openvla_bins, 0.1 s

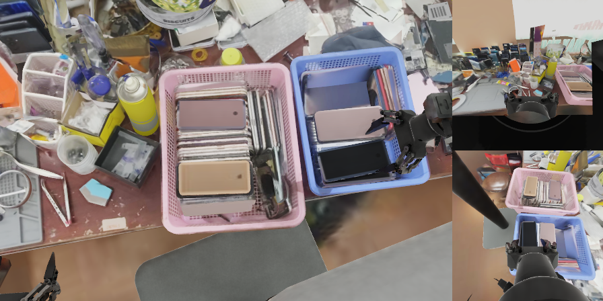R 292 2 985, -40 31 86, -19 -95 26, 79. L -337 181 841, -6 -64 77, 100 -7 1, 89. Camera 1090, 0 -27 -96

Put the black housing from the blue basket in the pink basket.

122 132 134 128 128 128 227 128 128 128 128 128 128 255
